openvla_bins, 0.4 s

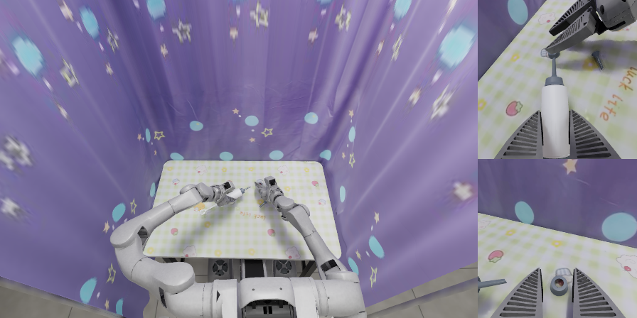R 125 133 1417, -27 -26 93, 94 -28 19, 50. L -36 201 1362, 40 16 90, 47 81 -36, 44. Camera 1255, -3 -62 -78

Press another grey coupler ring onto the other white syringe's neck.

128 128 128 128 128 128 110 128 134 135 128 128 128 0
